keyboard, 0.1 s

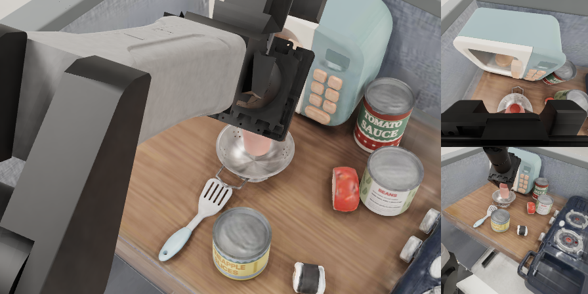R 43 539 439, 26 78 58, 91 0 -41, 40. Camera 615, 0 80 60, 100 0 0

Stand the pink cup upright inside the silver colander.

> f2 x2
